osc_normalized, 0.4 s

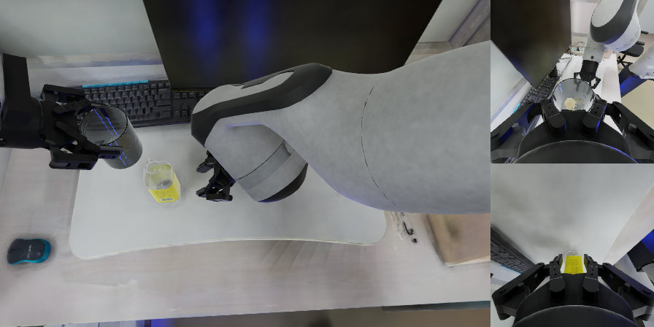R 429 55 126, 6 61 -79, -100 7 -1, 46. L 454 188 319, 18 -74 -64, -97 -24 0, 73. Camera 149 2 803, 41 -5 -91, -11 -99 1

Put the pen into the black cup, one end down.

[-0.002, 0.002, -0.006, 0.000, 0.000, 0.000, -0.08, 0.000, 0.000, 0.000, 0.000, 0.000, 0.000, 0.11]
